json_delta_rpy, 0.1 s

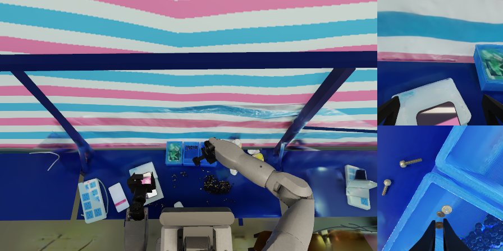R 558 -101 27, -1 0 -100, 88 48 -1, 9. L 439 252 142, 92 0 -39, 1 -100 2, 89. Camera 63 20 1421, 46 0 -89, -1 -100 0

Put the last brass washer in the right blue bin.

{"right": {"position": {"x": -1.0, "y": -0.1, "z": -1.0}, "rotation": {"roll": -0.1, "pitch": 0.1, "yaw": -0.1}, "grip": 0.25}}
